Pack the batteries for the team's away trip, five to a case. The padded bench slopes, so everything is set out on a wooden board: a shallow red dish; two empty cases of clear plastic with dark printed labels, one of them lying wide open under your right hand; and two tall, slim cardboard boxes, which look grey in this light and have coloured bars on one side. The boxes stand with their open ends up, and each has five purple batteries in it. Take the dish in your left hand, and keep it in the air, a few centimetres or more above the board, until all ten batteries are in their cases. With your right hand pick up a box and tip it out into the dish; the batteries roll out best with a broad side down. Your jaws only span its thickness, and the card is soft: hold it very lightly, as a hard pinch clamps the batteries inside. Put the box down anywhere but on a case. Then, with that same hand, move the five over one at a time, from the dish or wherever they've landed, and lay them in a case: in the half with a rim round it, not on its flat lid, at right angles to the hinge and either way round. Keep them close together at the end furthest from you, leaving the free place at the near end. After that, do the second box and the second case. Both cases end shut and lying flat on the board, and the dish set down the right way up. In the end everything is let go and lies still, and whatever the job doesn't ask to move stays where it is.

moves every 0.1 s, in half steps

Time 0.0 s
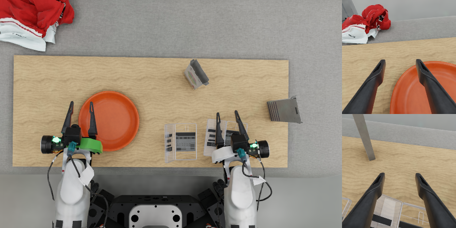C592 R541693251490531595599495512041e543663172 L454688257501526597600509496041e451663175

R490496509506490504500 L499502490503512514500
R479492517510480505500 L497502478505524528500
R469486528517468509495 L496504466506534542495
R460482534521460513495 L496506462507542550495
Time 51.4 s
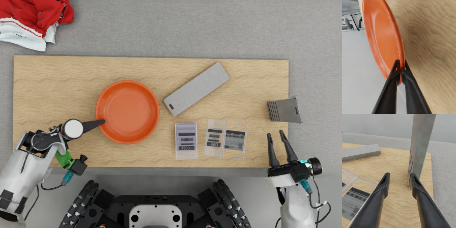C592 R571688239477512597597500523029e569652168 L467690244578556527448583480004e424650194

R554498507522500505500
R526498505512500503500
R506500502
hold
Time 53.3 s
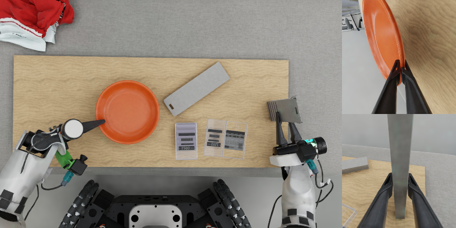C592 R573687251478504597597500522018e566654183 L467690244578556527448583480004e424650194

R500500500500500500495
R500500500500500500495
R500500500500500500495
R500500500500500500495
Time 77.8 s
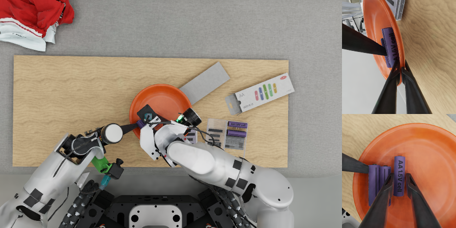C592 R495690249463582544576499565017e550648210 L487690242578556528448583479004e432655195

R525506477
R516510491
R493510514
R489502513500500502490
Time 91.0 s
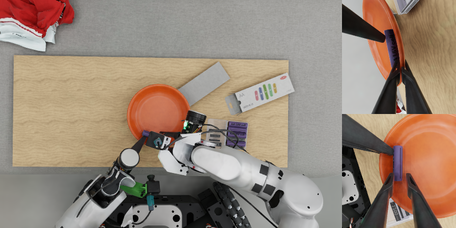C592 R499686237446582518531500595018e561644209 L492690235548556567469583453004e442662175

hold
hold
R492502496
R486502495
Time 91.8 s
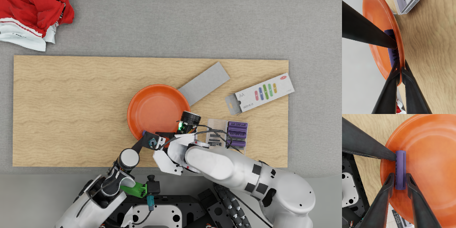C592 R496689237446582518532500595018e558646209 L492690235548556567470583453004e442662175

R486510505
R482510509
R488506507500500500490
R496500502500500500490
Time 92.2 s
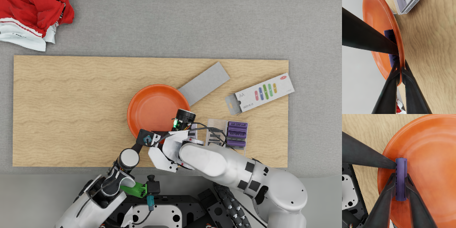C592 R494691238446582518532500595013e556646210 L492690235548556567469583453004e442662175

R500498500500500500495
R500498500500500500495
R500498500500500500495
hold
R506476500
R512456497500498502490
R548462493504494504490
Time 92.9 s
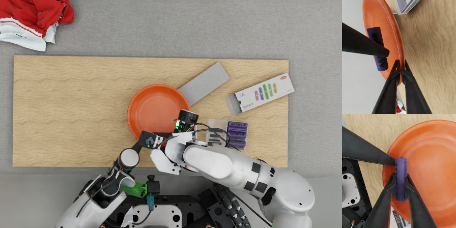C592 R496685237444581517530500595012e560644209 L492690235548556567470583453004e442662175

R583478486506490504490
R599500479506490504490
R601514479504490504490
R603524477504490504490
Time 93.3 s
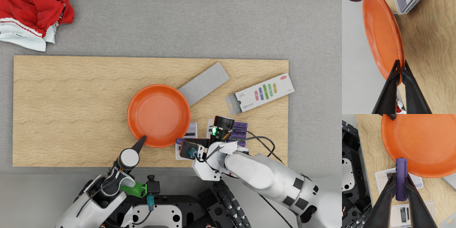C592 R516685233439578516521496598012e575638201 L492690235548556567470583453004e442662175

R603528477506490504490
R603532475504490504490
R601532477502490504490
R597534477502490502490
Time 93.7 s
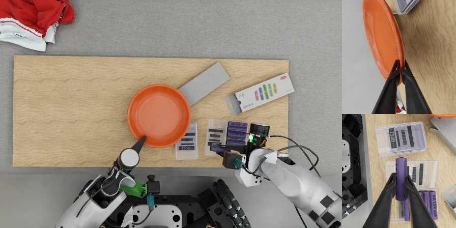C592 R537691229434574514513493599012e582633193 L492690235548556567470583453004e442662175

R593536477504492502490
R553540485
R518542493
R500524498
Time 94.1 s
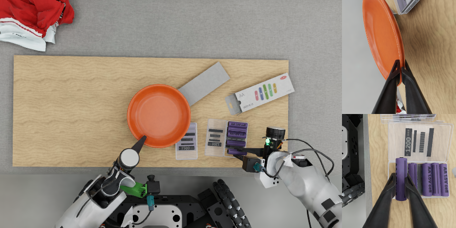C592 R547698226434574514511491599012e582634192 L492690235548556567470583453004e442662175

R500508498
hold
hold
R500508498
R498516496
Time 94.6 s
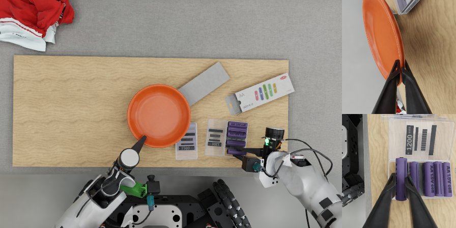C592 R547700226434574514511491599012e581635192 L492690235548556567470583453004e442662175

R500518496
R504518498
R502514506
R499508512
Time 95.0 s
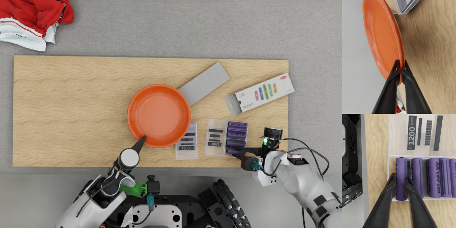C592 R547703226434574514511491599012e579638193 L492690235548556567470583453004e442662175

R499502512
R498500508
R500500504500502500514
R500498502500502500505
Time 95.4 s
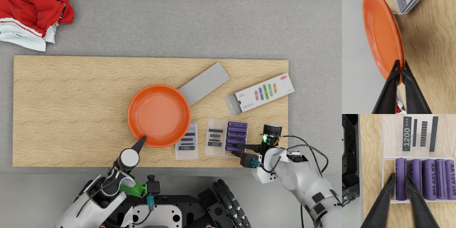C592 R547703228434574514511492599015e579638194 L492690235548556567470583453004e442662175

Re501492510
Re501492510
hold
hold
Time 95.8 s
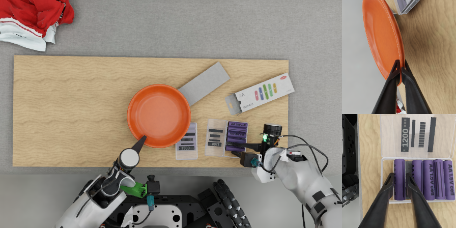C592 R547703228434574514511491599017e579637195 L492690235548556567470583453004e442662175

hold
hold
hold
hold
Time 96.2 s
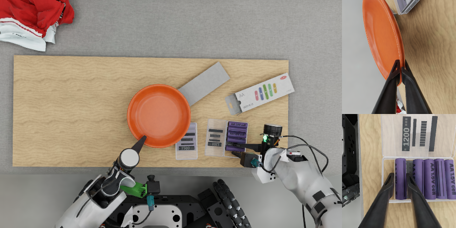C592 R547703228434574514511492599017e579637195 L492690235548556567470583453004e441661175

hold
R502492498499498486500 L480502499500502500497
R506484496497496472500 L460506498500504500497
R503486488499498482483 L440508497500504502497
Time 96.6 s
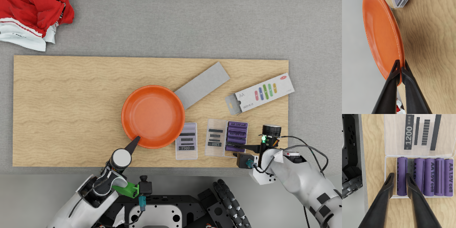C592 R547702227442581512509492599017e581634195 L488691235550556566469583454004e439660175

R499490480500500496483 L432510496500504502497
R501504482 L430512496502504502497
R501514490 L430512496500506502497
R500518494 L428512496500506504497
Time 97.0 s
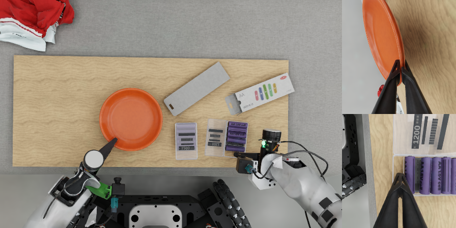C592 R547702224443582512509491599000e582634193 L472693234553556564466583456004e428655173

R498520498 L426512498500504504497
R498514506 L436518497
R499506512 L446522497500504502497
R501502514 L470528498
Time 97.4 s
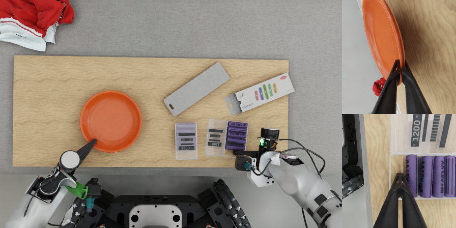C592 R547704226443582512509492599000e580635194 L460697233554557562464582457004e423651173

R501502512 L488534501
R500480504502504498500 L500526500
R502456496504510496500 L500518502
R495456514513538483500 L502508504500500500515
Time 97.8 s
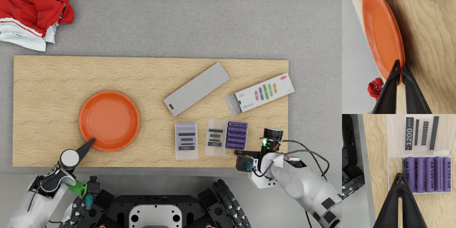C592 R547699227448583520518488598000e582633193 L459702233554557562464582457006e424653174

R484464533519562473500 L502500502500500500515
R456470536521570471500 L502496502500500500510
R438478541522572469500 L502494502
R449486521511544485500 L500496502
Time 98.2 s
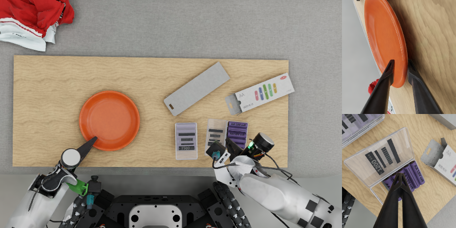C592 R540693235485585550557466575000e578637195 L460702233555557562464582457018e424652174

R439492525513544485500 L492496492
R426492544522570469500 L483492485
R416506540523572473500 L477488479
R426518536523572473500e328606473 L475486475
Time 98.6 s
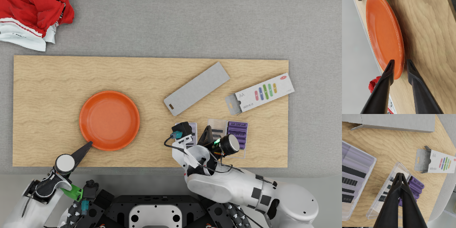C592 R527692244527574561573443537000e560650202 L457700230555556562464582457018e421649172

R463536512513552483500e373578447 L472474471
R503558488503544486500e416540456 L472462469
R517552487500518494500 L477466475
R524542495 L481472481
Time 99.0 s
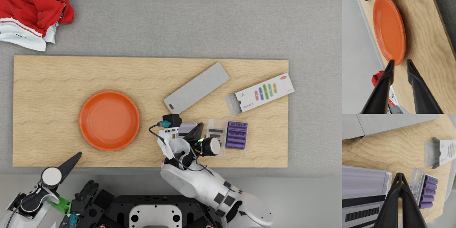C592 R527702244546568557575436517000e544659195 L452693224555557562464582456018e416643167

R524512495 L489484491
R518484495e507508476 L496496496
R518468491500502506500e516510463
R521468479499504514500
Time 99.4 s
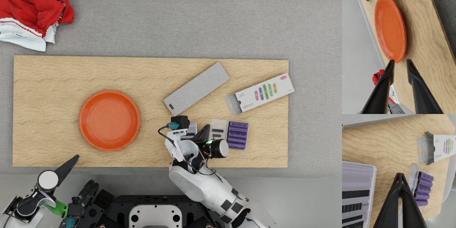C592 R531698243544570556577439516000e548660189 L452692223555557562464582456018e415641166

R533468476500502532500
R537472472501502550500
R547476472503504554500e552490423
R552480469501506556500e544486416
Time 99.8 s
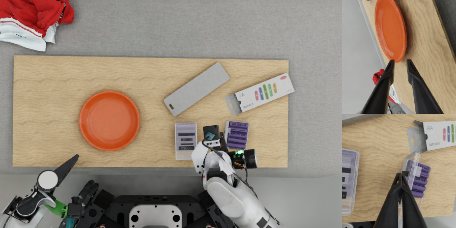C592 R539692238516581557595471514000e560658178 L451691223554557562464582456018e415641166

R556500469499506550500
R559512475500504540500
R551528483499502526500
R544540490499502516500
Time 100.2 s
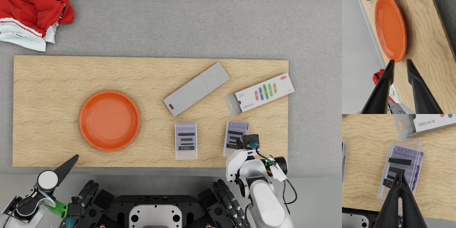C592 R549695234494582557599498512000e567654168 L451691223554557562464582456018e415641166

R530540494498502508500
R520536495
R508526498
R500516498
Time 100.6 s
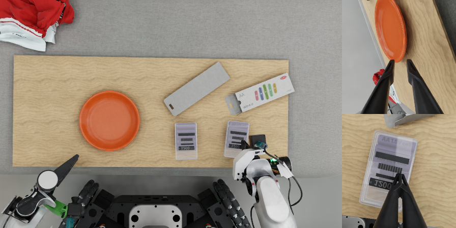C592 R553701233494582557599500511000e567654168 L451691223554557562464582456018e415641166

R498508500
R498506498
R498506496
R498506496
R498506496
R498506496
R498506494
R498506494
R498484494
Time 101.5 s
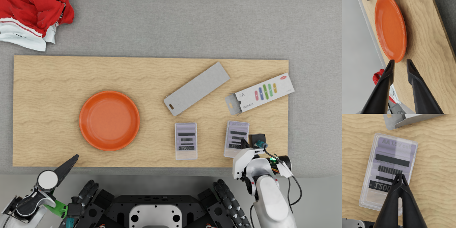C592 R553701234493582557599500511000e567654168 L451691223554557562464582456018e415641166

R498462494
R503436488500500500520
R505422478500500500520
R505438478500500498523
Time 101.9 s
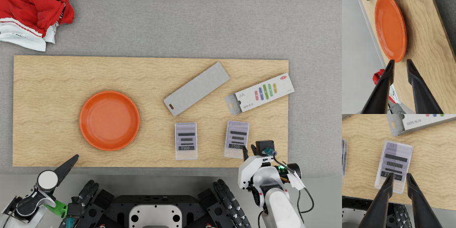C592 R553687231493582557599500511021e571650165 L451691223554557562464582456018e415641166

R503456482500500498512
R501480490498500500505
R502496498
hold
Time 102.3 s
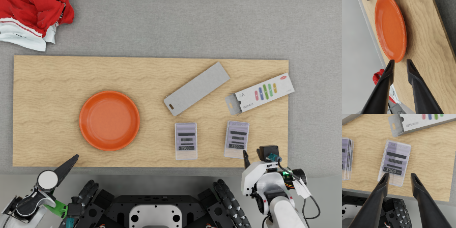C592 R553683229493582557599500511030e573647163 L451691223554557562464582456018e415641166

hold
hold
hold
hold
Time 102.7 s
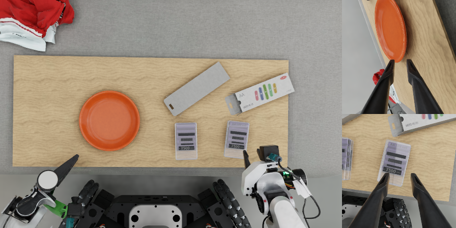C592 R553683229493582557599500511030e573647163 L451691223554557562464582456018e415641166

hold
hold
hold
hold
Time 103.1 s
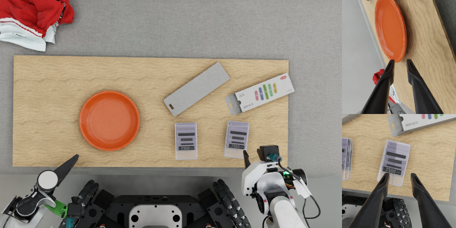C592 R553683229494582557599500511030e573647163 L451691223554557562464582456018e415641166

hold
hold
hold
hold
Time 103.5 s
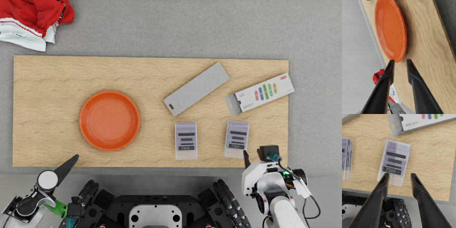C592 R553683229494582557599500511030e573647163 L451691223554557562464582456018e415641166

done
